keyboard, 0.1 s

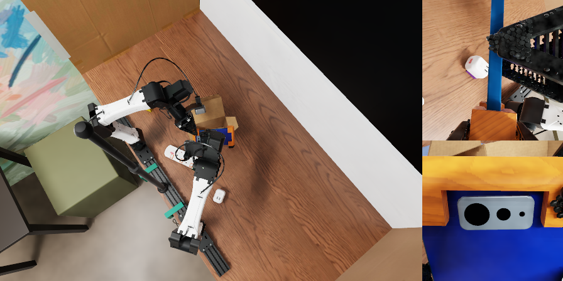R 2 1044 338, -6 72 69, -7 -69 72, 76. L -55 1027 369, 58 61 -54, 10 -71 -70, 22. Camera 1349, 1 95 31, 100 -1 0

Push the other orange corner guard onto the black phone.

R> d2 x41 L> a1 x22
